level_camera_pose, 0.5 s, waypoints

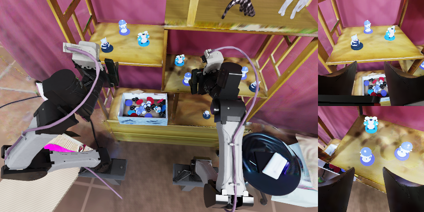R 159 524 466, -30 32 90, 95 -1 32, 58. L -161 395 419, 16 -8 98, 99 1 -16, 58. Camera 900, 1 84 54, 100 -1 0
R540631367470532590595499532058 L460599355516492598599501484058

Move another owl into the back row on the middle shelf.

R536630368496531595600500504059
